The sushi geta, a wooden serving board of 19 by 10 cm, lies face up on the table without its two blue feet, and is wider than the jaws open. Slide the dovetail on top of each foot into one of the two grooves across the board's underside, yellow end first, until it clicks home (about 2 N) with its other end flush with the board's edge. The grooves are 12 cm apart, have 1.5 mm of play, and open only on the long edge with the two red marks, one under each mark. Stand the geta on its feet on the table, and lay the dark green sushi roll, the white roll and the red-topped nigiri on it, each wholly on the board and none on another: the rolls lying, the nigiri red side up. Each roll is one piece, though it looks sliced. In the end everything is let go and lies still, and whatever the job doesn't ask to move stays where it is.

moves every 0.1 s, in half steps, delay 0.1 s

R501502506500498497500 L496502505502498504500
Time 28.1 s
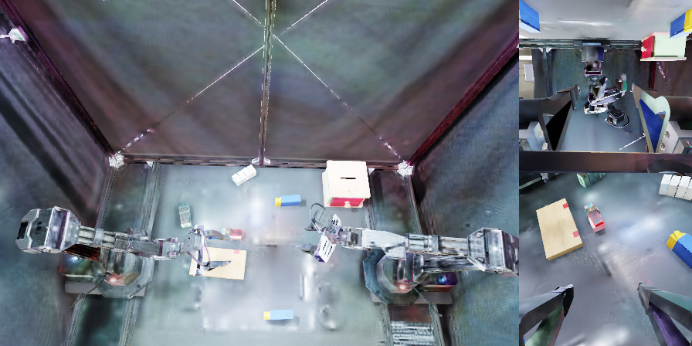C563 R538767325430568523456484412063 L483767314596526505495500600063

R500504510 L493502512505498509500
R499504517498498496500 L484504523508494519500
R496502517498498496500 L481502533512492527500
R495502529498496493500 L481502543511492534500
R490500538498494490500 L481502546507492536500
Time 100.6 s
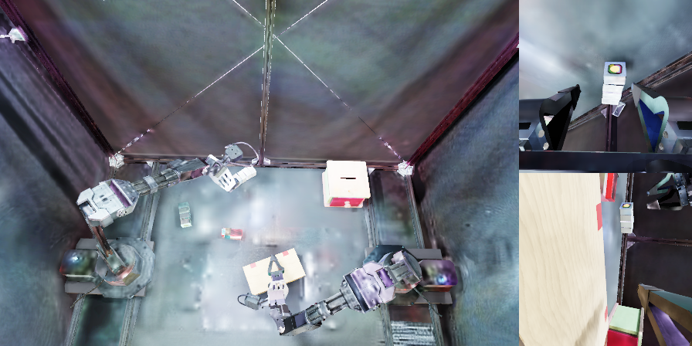C563 R517794310483530594506595470062 L480788387539589525440504580061

R516502423 L486516524510506498500
R518500423 L487518520508506499500
R515496443 L486516514
R511494460497498497500 L485516509
R503472477486500499500 L488516506
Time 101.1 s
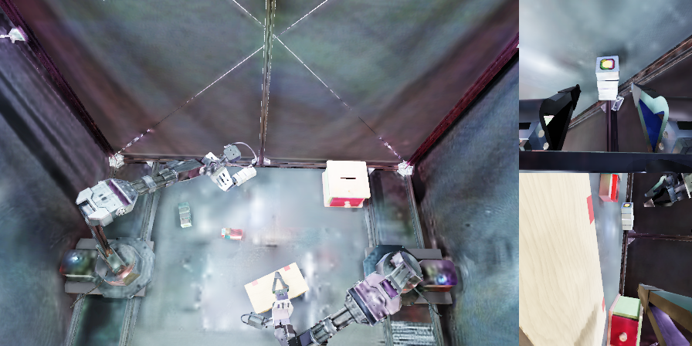C563 R520792298482530594506595470062 L479789389542586528444501583061

R499450482477502500500 L488514506
R477432487463504504500 L489514507
R462428493458506505500 L491512505
R463446501467506507500 L495510503
R452458512467506507500 L496510499
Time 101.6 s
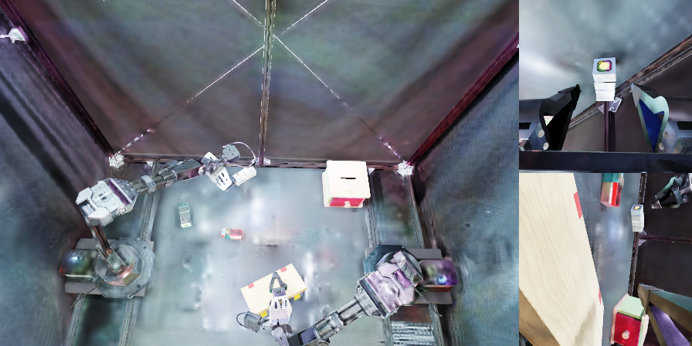C563 R516781296485549586505587451063 L478790390542586528444500583061

R438468514462504506500 L498506499
R443470511467502507500 L500504500
R442480525465504508500
R437490531463504508500
R443492526468502508500
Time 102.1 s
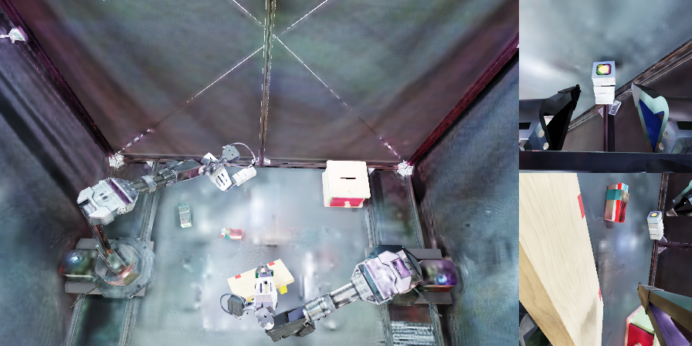C563 R504779301487568572503573432063 L478791390541587528444501583061

R446504539467504507500
R447520540462504506500
R454524532466502504500
R459534542466502504500
R459538542463502504500
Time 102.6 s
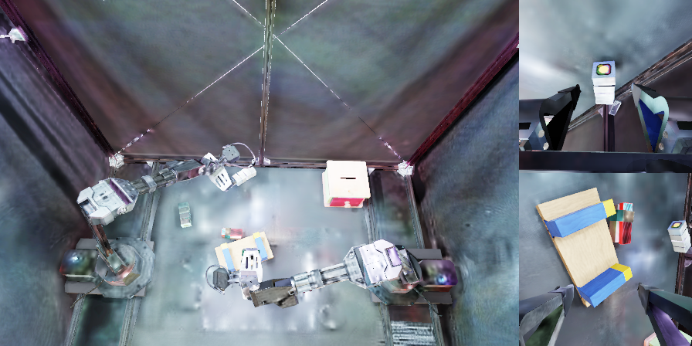C563 R495780312487582556498556417063 L478791390541587528444501583061

R463538537466502504500
R470534535471502505500
R474530526473502504500
R478526518476500504500
R482522513481500505500
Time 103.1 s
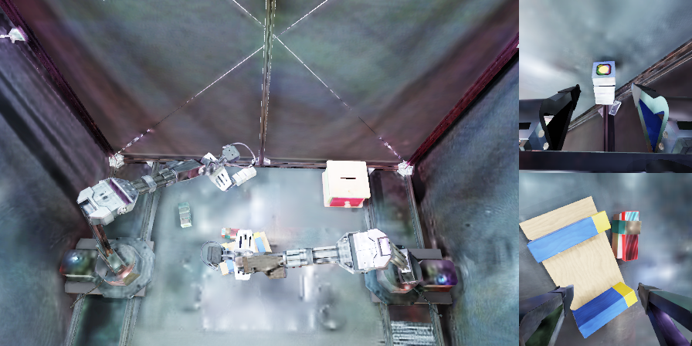C563 R490787321487591539495539408063 L478791390541587528444501583061

R483518509483500505500
R483514505486500504500
R485514503488498503500
R483512502489498504500
R485512503489500504500
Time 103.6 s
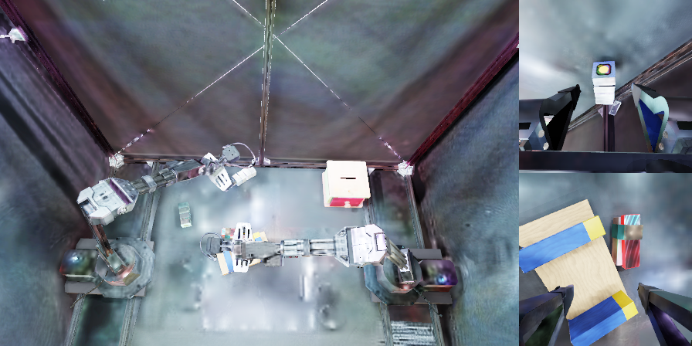C563 R489790325487594532494531405063 L478791390541587528444501583061

R485512506489500504500
R488510503490498502500
R488506496492498504500
R488504493495498503500
R488502490
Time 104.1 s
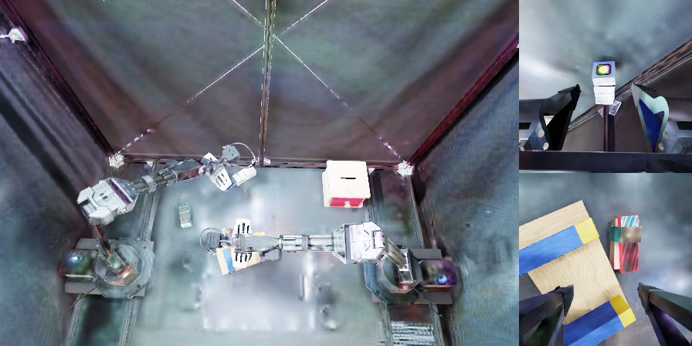C563 R488791327487595529493528404063 L478791390541587528444501583061

R490502490
R490502490
R492502494
R494502495
R497502497
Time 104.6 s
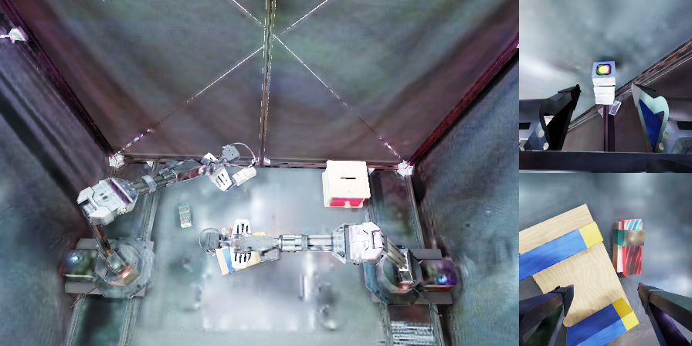C563 R487791326486595527493526404063 L478791390541587528444501583061

hold
hold
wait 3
R503498500498504499500
R506496502495510496500
R510492503489522494500
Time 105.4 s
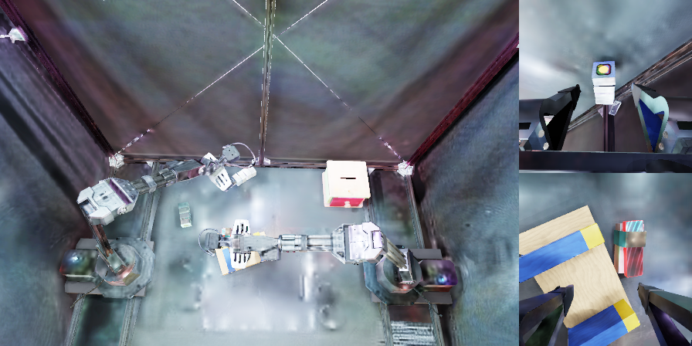C563 R487791325487596526493525404063 L478791390541587528444501583061

R513490506485532493500
R518488509482540491500
R518490509479542488500
R521492509480542487500
R522496508480542487500
